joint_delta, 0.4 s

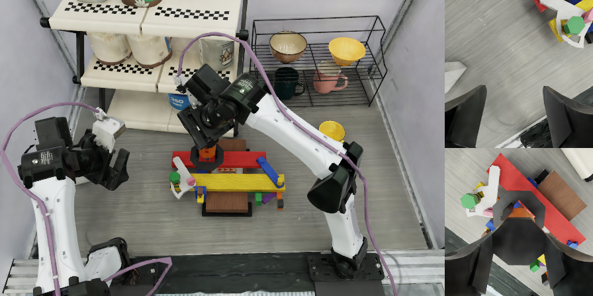R joints 53 117 131 -73 5 12, 282 62 251, 38 38 -85, 65 -76 -5, 58. L joints 16 55 65 -69 31 42, 209 296 226, 56 -37 -74, -56 -83 -1, 70. Camera -193 21 953, 53 0 -85, -2 -100 -1

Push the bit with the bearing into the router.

R499483421520516476460 L500500500500500500501
